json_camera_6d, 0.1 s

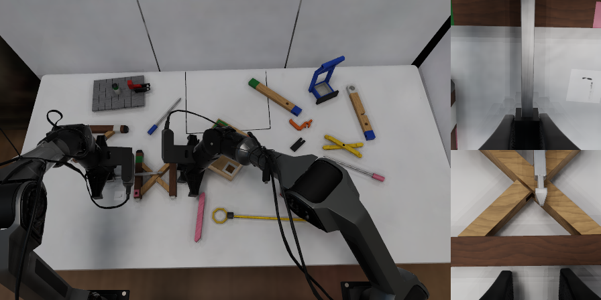R -118 65 903, -49 40 78, -6 -90 42, 29. L -305 70 886, 3 43 90, 8 90 -43, 14. Camera 861, -2 -43 -90
{"right": {"position": [-0.118, 0.065, 0.903], "rotation": [-0.871, -0.157, -0.465, -0.062, -0.905, 0.421], "gripper": 0.029}, "left": {"position": [-0.305, 0.070, 0.886], "rotation": [0.996, -0.085, 0.007, 0.080, 0.901, -0.427], "gripper": 0.014}}

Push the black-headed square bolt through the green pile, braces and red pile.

{"right": {"position": [-0.118, 0.065, 0.903], "rotation": [-0.870, -0.159, -0.466, -0.060, -0.905, 0.421], "gripper": 0.030}, "left": {"position": [-0.348, 0.072, 0.885], "rotation": [0.998, -0.058, 0.034, 0.067, 0.904, -0.423], "gripper": 0.000}}
